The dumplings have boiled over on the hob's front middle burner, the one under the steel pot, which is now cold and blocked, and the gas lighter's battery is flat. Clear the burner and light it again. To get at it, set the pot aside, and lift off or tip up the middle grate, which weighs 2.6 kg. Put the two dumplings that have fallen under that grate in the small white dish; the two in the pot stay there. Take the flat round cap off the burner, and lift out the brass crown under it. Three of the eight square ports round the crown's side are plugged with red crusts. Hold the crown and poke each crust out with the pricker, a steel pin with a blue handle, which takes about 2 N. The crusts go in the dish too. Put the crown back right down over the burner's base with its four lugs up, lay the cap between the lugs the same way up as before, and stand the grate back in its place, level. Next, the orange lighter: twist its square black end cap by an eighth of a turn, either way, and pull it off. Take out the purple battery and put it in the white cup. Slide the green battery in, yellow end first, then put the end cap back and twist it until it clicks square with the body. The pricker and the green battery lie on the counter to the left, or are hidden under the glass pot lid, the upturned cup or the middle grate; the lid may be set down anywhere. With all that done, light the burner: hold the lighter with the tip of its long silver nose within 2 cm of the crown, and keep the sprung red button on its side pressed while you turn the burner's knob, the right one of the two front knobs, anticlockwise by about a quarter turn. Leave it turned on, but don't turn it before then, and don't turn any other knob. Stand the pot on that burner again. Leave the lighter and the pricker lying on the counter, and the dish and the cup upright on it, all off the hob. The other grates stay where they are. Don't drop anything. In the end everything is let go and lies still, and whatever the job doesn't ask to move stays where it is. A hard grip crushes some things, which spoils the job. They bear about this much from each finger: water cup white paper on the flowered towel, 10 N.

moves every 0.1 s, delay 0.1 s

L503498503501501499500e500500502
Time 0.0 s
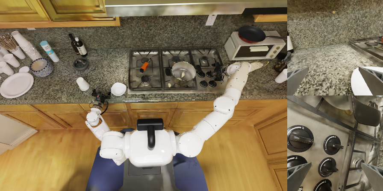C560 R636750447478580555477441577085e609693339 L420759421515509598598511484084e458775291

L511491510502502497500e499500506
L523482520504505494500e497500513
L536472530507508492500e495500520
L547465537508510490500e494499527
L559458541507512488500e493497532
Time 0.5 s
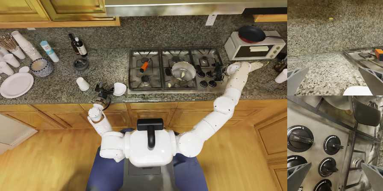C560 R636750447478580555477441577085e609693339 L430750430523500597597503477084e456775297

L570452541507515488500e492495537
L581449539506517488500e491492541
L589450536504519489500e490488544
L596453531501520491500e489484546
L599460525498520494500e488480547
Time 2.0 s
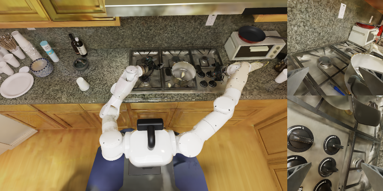C560 R636750447478580555477441577085e609693339 L533733462573529562568480430084e440738353

L461539523492491520500e489463512
L453531524493490518500e490466509
L450525522494490516500e492470507
L451517519496490513500e492475504
L457511515497491510500e493480502
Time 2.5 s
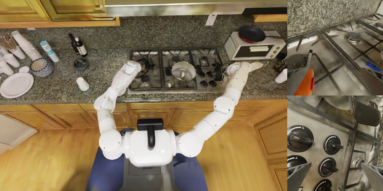C560 R636750447478580555477441577085e609693339 L513749472550557565582494443084e435722359

L466507511498493508500e495485501
L478504507499496505500e498491501
L490502503e499497500
L496502501
hold
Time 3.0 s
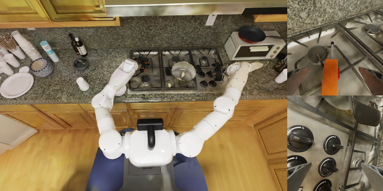C560 R636750447478580555477441577085e609693339 L502752476539563567587500450084e434716359

hold
hold
L499511504497500502474
L499521507494501503474
L500523508494501503485
L499521508496501503500
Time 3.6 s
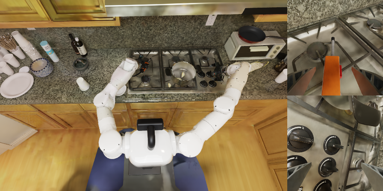C560 R636750447478580555477441577085e609693339 L501757478538567564586499449060e437715361

L500519506
L501517504
L502517502e505499501
L503518501e505499501
L501511501
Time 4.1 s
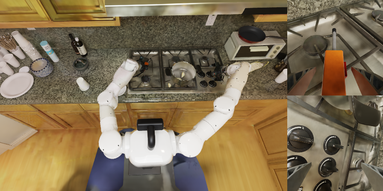C560 R636750447478580555477441577085e609693339 L501767480537569562586500449059e442714362

L501504500
L502500500500500500462
L502500500500500500462
L502500500500500500475
L501500500500500500487
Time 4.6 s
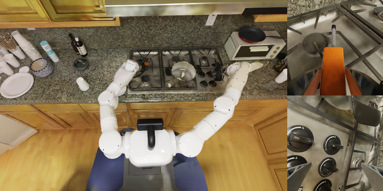C560 R636750447478580555477441577085e609692338 L501768480537570562586500449035e443713362

L501500500500500500487
L501500500500500500487
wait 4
R484486494 L501485499
R468472488501499501500 L500471499
R452460483503496503500 L499458491498501494490
R452462478503496502500 L496456481496501489490
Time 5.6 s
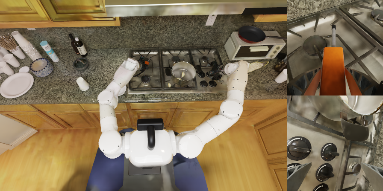C560 R625742443477580555477440577085e615689328 L503760478539570559585496448035e439711361

R446465478504494503500 L492456467492501483490
R444467478505493504500 L493455457490503478490e450493481
R444471478505492505500 L491458452489503476490e448494476
R442473478506491505500 L487462451489502477490
R441477477507489506476 L489466447488503476490
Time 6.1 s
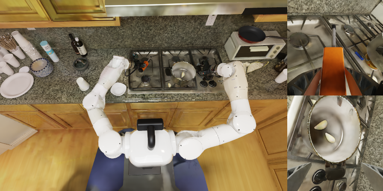C560 R596726432465574557472433569085e622689313 L500740456566560545574456450035e419709352

R440479476508487507476 L489467446488503475490
R440482477508487508486 L488471446487503475490e459500463
R439484477509486508500 L489474445487503474490e462497460
R438488476510484508500 L488481444487503475490
R438490475510483509500 L488486443486503475490
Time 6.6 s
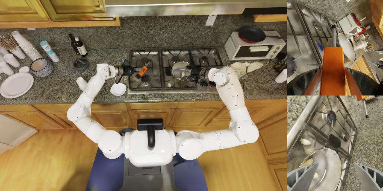C560 R565717421441559556466420549061e625694305 L496725428591531529540417461035e400711334

R438494475510481510500 L489491443486504475490
R438497475511480511500 L489493444487503474490
R438503475512479511500 L491499452488503478490
R437505475512478511500 L493504459490503483490
R437510475512477511500 L497503478495501491490
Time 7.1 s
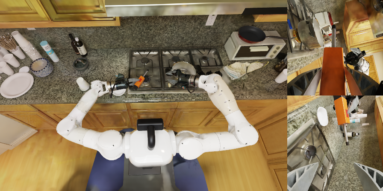C560 R536714409417536542470407521061e625697305 L492722404598498521503403478035e391714317

R436513474512475511500 L499503492
R437520474512474511500 L500498499
R439523476513474512500 L499498499
R446526478511477510500 L499498499
R453528481508480508500 L499498499e499494500
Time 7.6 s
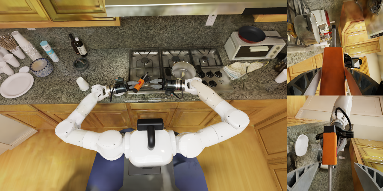C560 R507719397401509508490401486061e620696321 L492723401598494521498402481035e390714314

R472518489504489504500 Le499494501
R488508496500496501500
R498499500
hold
hold
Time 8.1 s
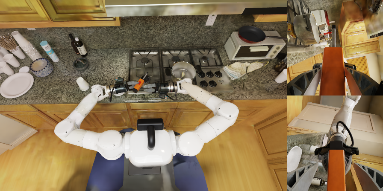C560 R498724393400503495498402481061e614699333 L492723400598494521498402481035e390713314

hold
hold
hold
R489499503
R478499505499502500500
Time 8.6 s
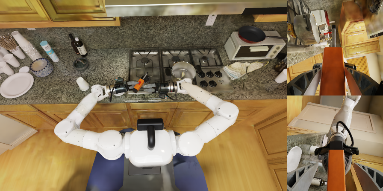C560 R498724394400503495498402481061e614699333 L492723400598494521498402481035e390713314

R474500503
R476500498
R478501498
R479501497
R487501497
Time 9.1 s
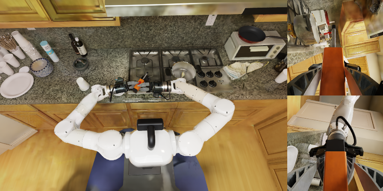C560 R487724395400503497498402482061e610698338 L492723400598494521498402481035e390713314

R494501498
R499501499500500500460
R499501500500500500460
R500500500500500500473
R500501500500500500487
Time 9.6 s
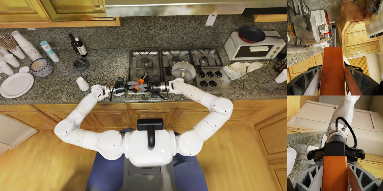C560 R485724395400503497498402482034e609698340 L492723401598494521498402481035e390713314

R500501500500500500487
R500501500500500500487
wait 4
L500500500500500500522
L500500500500500500522
L500500500500500500516
R500497500
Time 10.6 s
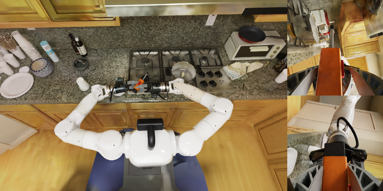C560 R485725395400503497498402482034e610698339 L492722400598494521498402481055e390713314

R500498500
R500498500
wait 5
R517499500498502497490
R535498500497504494490
R542498504492511487490
R538497504487516481490
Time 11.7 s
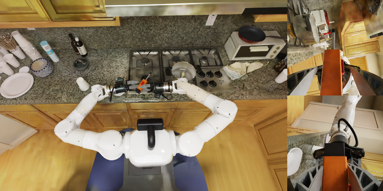C560 R492725395401510500490401487034e613696333 L492722400598494521498402481055e390713314

R536492499486517481490
R537492500486517481490
R541495500483518484490
R543494501482520487490
R547498503482521490490
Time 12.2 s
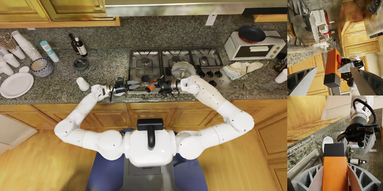C560 R513725396416549522458414529034e621690314 L492722400598494521498402481055e390713315

R547499503482522491490
R549502505482524493490 L512499504508505506493
R549501504483524494490 L524498508516510512493
R551503505484525496490 L532492512521512514495
R552503507485525497490 L533493513523513515500e523490545
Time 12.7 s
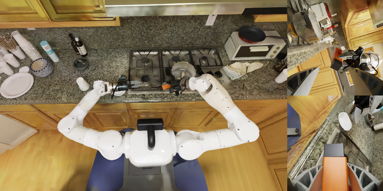C560 R536726397434568534467434567034e624691307 L498724402599504511507406467050e393713322

R553505508485526498490 L534494513523514516500e526484546
R553505508486528498490 L534498513523514517500
R554507509487528499490 L535499513523513516500
R554508509488528500490 L535500512523513515500
R555510510489530501490 L535500512522514516500e537464532
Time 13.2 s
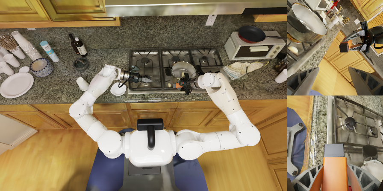C560 R562730402456580542504455589034e625693303 L515724408594533494520432429049e407707343

R555511509490530501490 L535502512522514516500e541458529
R556512509492530502490 L533504513523513517500
R556513510493530502490 L533506513523513517500
R556514511494530503490 L534505512523514517500
R557515511495530503490 L534505511523514517500
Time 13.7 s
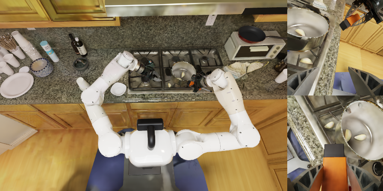C560 R590735407478586547552470580034e625695302 L532727414578562492514471405049e428690356

R558517511496531503490 L534506512523513517500
R558518512496531504490 L534506512522513517500
R558520512497531504490 L534507512522514517500e556475499
R561507516501533502490e489450502 L534508513523514517500
R568500519504536502490e490461507 L532509513523513518500
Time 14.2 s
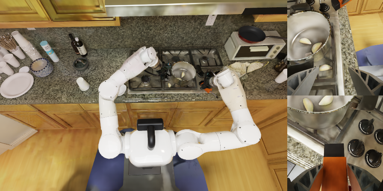C560 R616747414496588547589481542034e624690304 L550731421552585508489516402049e457678359

R580508518504539502490e492478514 L533509512523513517500
R577517516503538503490 L534510512523514517500
R567524514503533503490 L534511513523514517500
R560527515504530504490 L530511511520512515500
R562529514504530504490e488496536 L526510510518510513500
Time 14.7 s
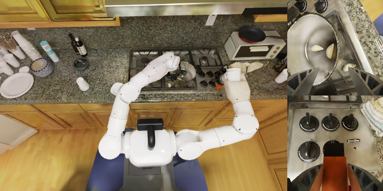C560 R651753425520584550597489480034e620683314 L567737427530590532457543421049e481675354

R561529516506529503490e485500542 L514505507510505507500
R561527519506528502490 L505501501503501502500
R549527516505522502490 L498498503
R541526514504517500490 L499498502
R522526508502509500490
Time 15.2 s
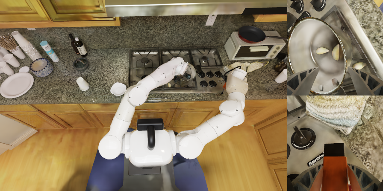C560 R675764433534581548581500441034e614687330 L570739429526588539451547426049e488677351

R509525504500503499490
R500519501 Le498504503
R501513500 Le498505503
R501506501 L501501498
R501502501 L499500501
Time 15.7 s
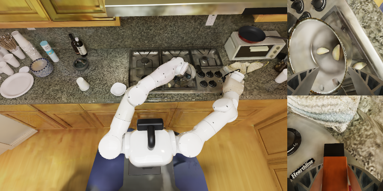C560 R679774434537581546578501437034e611695337 L570739429526588539451547426049e488678352

hold
hold
hold
hold
hold
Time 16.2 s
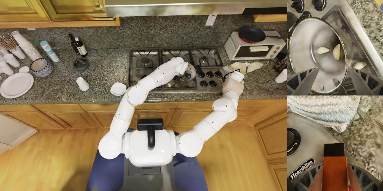C560 R679774435537580546578501437034e610695337 L570738429526588539451547426049e488678352

hold
R500502499 L498512501
R500503499 L496525501
R500503499500500500523 L495531501500501501500
R500503499500500500523 L496530502
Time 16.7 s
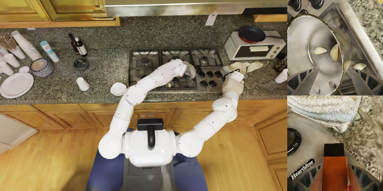C560 R679774435537580547578501437036e610695338 L569744430526588539452547426049e486680354

R500503498500500500518 L499525503
R500502498 L500521503
R501501498 L502518504
R502501498 L503517505
R500487497 L502510503
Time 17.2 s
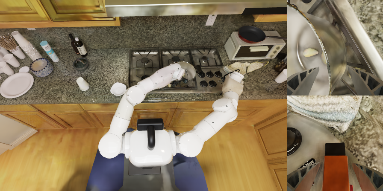C560 R679774435537580547578501437056e611694336 L569756431526588539451547427049e486685356

R499473496 L501504501
R497464498 L501500501500501500465e498506502
R497465498 L501500501500501500465e498506502
R498479499 L502500499499500499477
R499492500 L501498501500500499490
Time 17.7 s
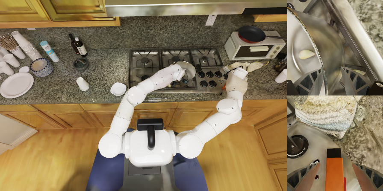C560 R678762433537580547578500437056e612688333 L569758431526589538450546427024e486688356

R499501499 L500498502501500500492
L500499502501500500492
L500492502501500500492
L500486501
L501480502
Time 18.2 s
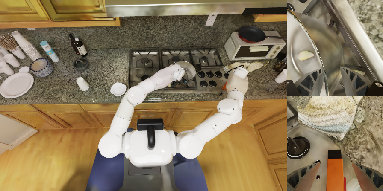C560 R678761433537580547578501437056e612688333 L569757431526589538450546427023e486687356

L502477503
L501484503
L501491502
L501496502
L501496502
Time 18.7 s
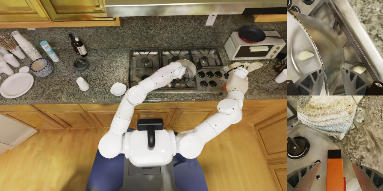C560 R678761433537580547578501437056e612688333 L569752431526589538450546427023e487685355

L501496502
L500496502
L500496501
L500497501
hold
hold
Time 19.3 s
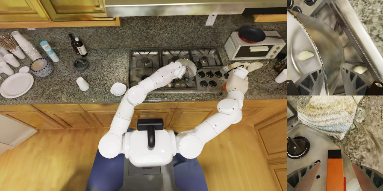C560 R678761433537580547578501437056e612687332 L570751431526588539450547427023e484683356

hold
R482497507 L490493500
R463494514 L481487499
R445492523501496500500 L462483500500499499490
R441492525502494500500 L450484499500498499490
R438493525503493500500 L441488501499497500490
R439494525503492499500 L442490502500497500490
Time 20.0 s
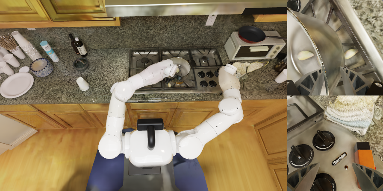C560 R658759441536579549580501440056e611683332 L553745431525589539452546426023e469677358

R438496524502491499464 L441494503500497500490
R438497524503490499464 L440495505499496500490
R438497525504489499477 L440497508499495500490
R439498524504488498495 L440498509500494500490
R439500524504486498500 L440500509499493500490
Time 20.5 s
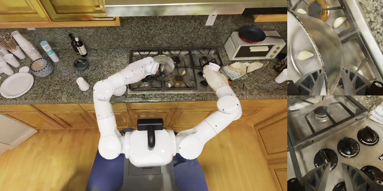C560 R625757453528575560589502455021e608679335 L519742434522589540459546421022e442673355

R438503523504485498500 L440500510499493500490
R439503523504484498500 L441502512499492500490
R438504523504483498500 L441503512499491500490
R439505523505483498500 L442505513499491501490
R438507522505482498500e489508515 L442505514499490501490
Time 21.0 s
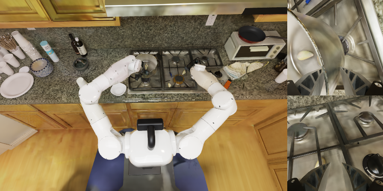C560 R599758464514569571598502479021e603679340 L492743439516590541470544416022e427673350

R447508518505484498500e491509513 L442506516499489500490
R458509515504486498500 L441506519499488500490
R478506508502493499500 L442509520499488500490
R492501503 L443511519499488500490
R500498501 L444513520498487500490
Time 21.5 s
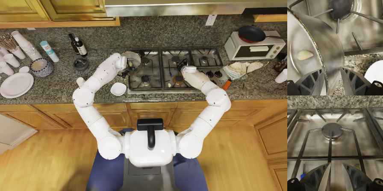C560 R579761471500565576600500501021e599682345 L463746447507590542487543411022e420677347

R500498501 L444513522498486500490
L446516523498486501490
L448517524498486501490
L454520524498487500490
L458521525499488500490
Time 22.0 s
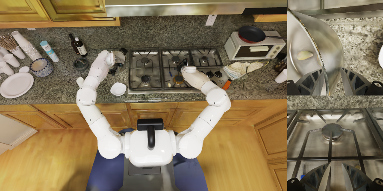C560 R579761471500564577600500500021e599682345 L432754460496592540511540409022e422683352

L475524516499492500490
L489525508499496500490
L501520503
L503514502
L503510501
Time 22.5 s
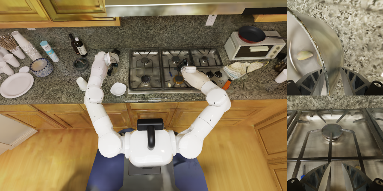C560 R579761471500564577600500500021e599682345 L424764464493592538518539410021e428691356

L504510501
L504507500
L503504500500500500504
L503503499
L503503499
